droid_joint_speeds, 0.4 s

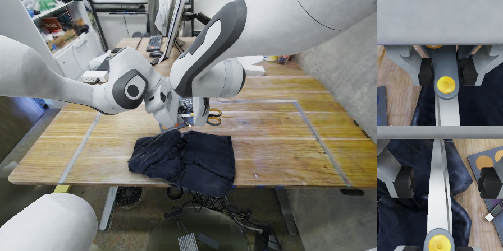R joints 19 12 8 -130 17 146 -33, 488 7 173, 0 21 -98, 100 0 0, 25. L joints 66 50 -76 -136 27 151 110, 494 61 170, -1 -58 -81, -100 2 0, 50. Camera 11 24 616, 69 1 -73, 0 -100 -2

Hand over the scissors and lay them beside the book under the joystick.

[0.00, 0.00, 0.00, 0.00, 0.00, 0.00, 0.00, 1.00, 0.00, 0.01, 0.00, 0.00, 0.02, -0.01, -0.02, 0.35]
